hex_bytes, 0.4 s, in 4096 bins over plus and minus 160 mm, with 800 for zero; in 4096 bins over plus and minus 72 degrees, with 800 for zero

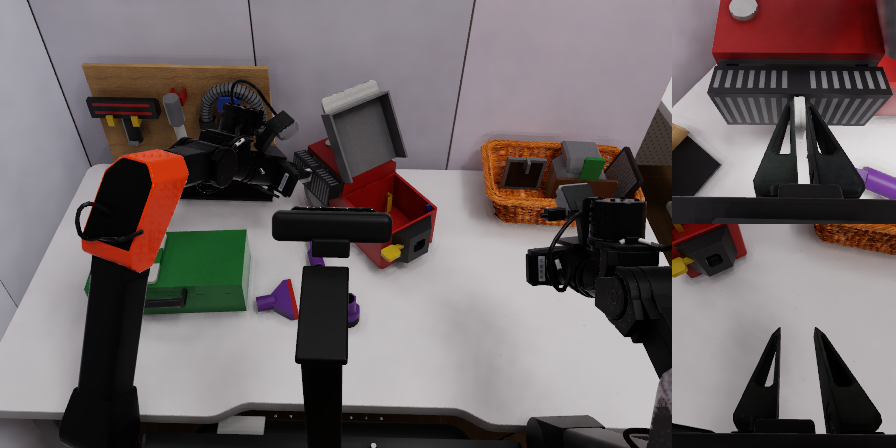R 306 650 578, -10 58 81, 99 -1 13, 23. L -63 732 856, 71 52 48, 57 -1 -82, 7. Camera 859, 0 71 70, 100 0 0

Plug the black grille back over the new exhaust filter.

800800800800800800BD782280484A800800800FFF
